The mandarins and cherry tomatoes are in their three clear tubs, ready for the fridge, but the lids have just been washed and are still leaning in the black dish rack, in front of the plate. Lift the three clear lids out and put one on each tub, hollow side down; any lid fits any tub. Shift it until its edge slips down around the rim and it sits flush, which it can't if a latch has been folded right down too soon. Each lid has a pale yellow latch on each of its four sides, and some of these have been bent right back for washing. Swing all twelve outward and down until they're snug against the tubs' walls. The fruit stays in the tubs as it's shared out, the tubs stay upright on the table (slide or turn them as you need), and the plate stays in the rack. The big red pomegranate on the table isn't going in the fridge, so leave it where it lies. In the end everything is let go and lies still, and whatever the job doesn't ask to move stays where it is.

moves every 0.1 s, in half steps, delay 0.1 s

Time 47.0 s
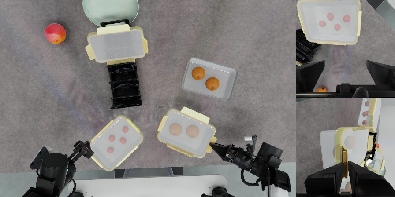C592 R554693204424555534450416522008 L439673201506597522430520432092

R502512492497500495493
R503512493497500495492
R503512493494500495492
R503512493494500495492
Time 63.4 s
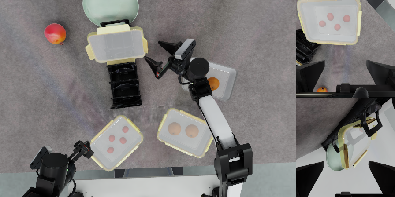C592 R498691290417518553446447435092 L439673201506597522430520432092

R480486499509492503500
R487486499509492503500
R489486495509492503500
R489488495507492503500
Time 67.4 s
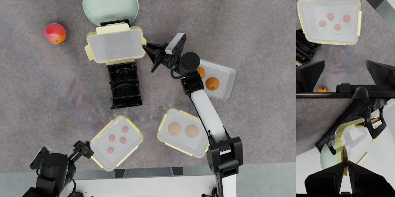C592 R492690294416516552448449431008 L439673201506597522430520432092

R485476493505492504493
R485466493508492504493
R485440493508492504493
R484412491508492504493
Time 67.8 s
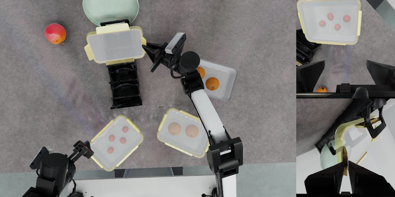C592 R491690294416517551448448432008 L439673201506597522430520432092

R487388492511494505493
R487382492512494506493
R496388488506494505492
R506394484502494503492
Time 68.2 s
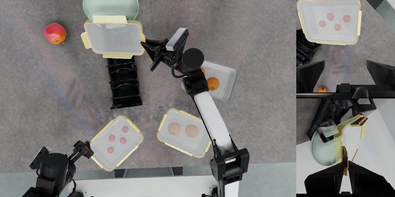C592 R491674294416517551449448432008 L439673201506597522430520432092

R523390474496496505493
R539384465493498505493
R553388456489498505493
R558400450482498505493
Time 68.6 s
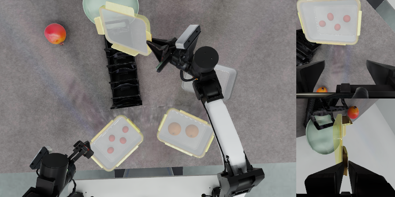C592 R499655289417521552447443438008 L439673201506597522430520432092

R565418446475498505493
R569426445471498508493
R577434447468500510493
R584440449466502514493
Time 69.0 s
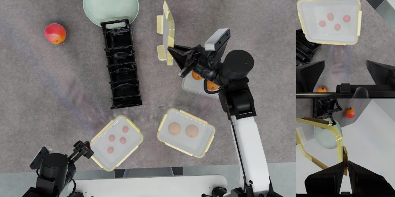C592 R513646283420530551444432453008 L439673201506597522430520432092

R591448452464504515493
R591452452464506518493
R585458454465508519493
R580460454466508521493
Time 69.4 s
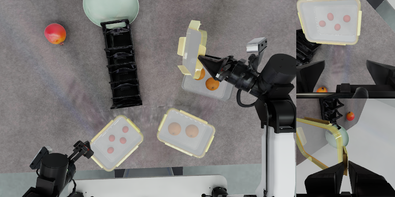C592 R533641276423539550446419479008 L439673201506597522430520432092

R571464458473508521493
R561468462476508521493
R546470471485506520493
R533472477489502520493
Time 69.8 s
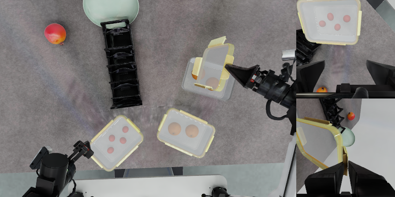C592 R551639269425544550453412508008 L439673201506597522430520432092

R516470484497498514493
R504472488501496512493
R494472495507494510493
R491474497508492509493
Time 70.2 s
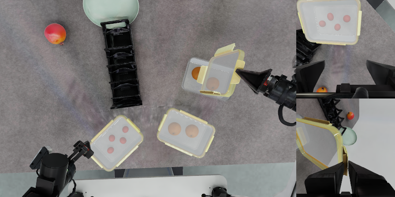C592 R555639267425544550457411515008 L439673201506597522430520432092

R487474499510492508493
R487474499510492508493
R486474500510492508493
R486474500510492508493
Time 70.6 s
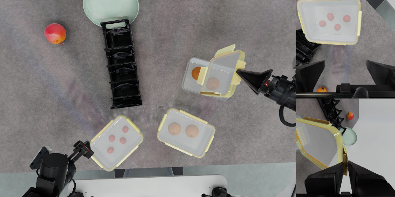C592 R555639267425545549457411515008 L439673201506597522430520432092

R487474499510492508493
R487474499512492506493
R487472502512492506493
R487472502512492506493
R486474500512492506493
R487476499510492508493
R486476500510492508493
R486476500510492508493
R486476500510492508493
R487476499510492508493
R487476499510492508493
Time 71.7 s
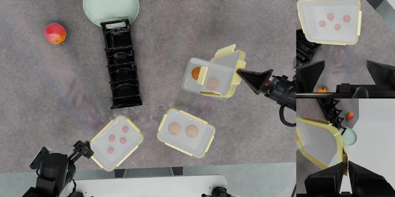C592 R555638267425544549457411515008 L439673201506597522430520432092

R490480500509494506493
R491482501508496504493
R491482501508496504493
R491482501508496504493
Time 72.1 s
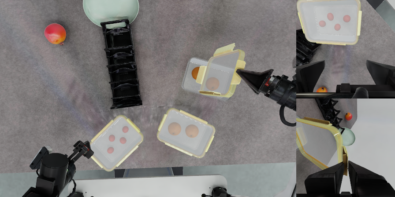C592 R555637267424543549458410513008 L439673201506597522430520432092

R490484500508494504493
R492484498508494504493
R492484498508494504493
R492484498508494504493
R492484498507496503493
R492484498507496503493
R493484500507496503493
R493484500507496503493
R492484498507496503493
R493484500507496503493
R493484500507496503493
R482486503505496504493
R472490505503498505493
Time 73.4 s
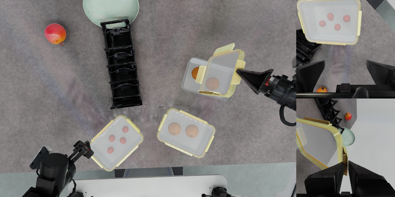C592 R554637267424542549459410514008 L439673201506597522430520432092

R442486511506498508493
R417478516506496513493
R406474519510494518493
R409478519510494518493
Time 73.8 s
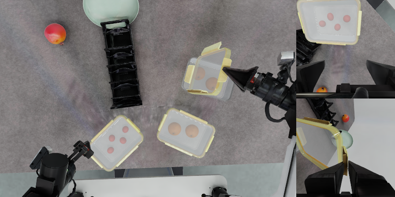C592 R543638268422539548462408514008 L439673201506597522430520432092

R436498517509496516493
R456516514508498512493
R480536509507498507493
R489542505509498503492
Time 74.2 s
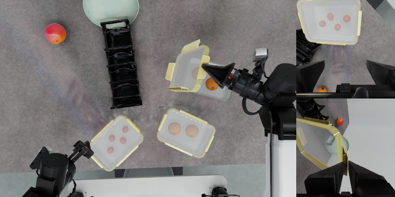C592 R533643271418534547469406514008 L439673201506597522430520432092

R507536500510498500493
R519526496510498498493
R541510493510498493492
R554498487510496490492
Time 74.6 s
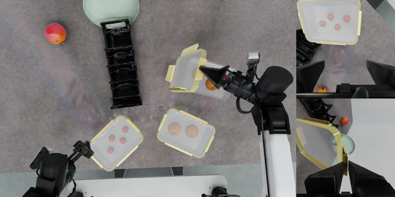C592 R536653270420536548467407515008 L439673201506597522430520432092

R562496481508496490493
R561492480506494491492
R558500479505494487492
R555510481504494485492
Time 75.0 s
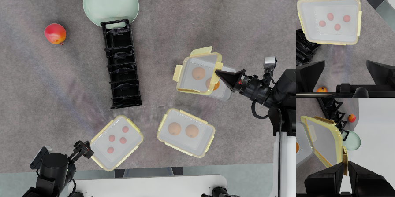C592 R550655267423543548460410516009 L439673201506597522430520432092

R553526485501496484492
R554534487502496482492
R550540487501496480492
R546542490501496480492
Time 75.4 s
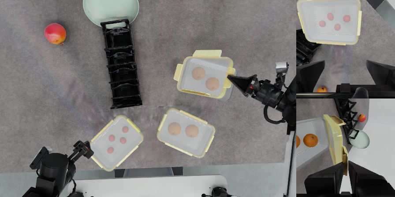C592 R560663264429552546450415517009 L439673201506597522430520432092

R543546488499498481492
R541550486498498480492
R540552487498498480492
R538554488499498481492
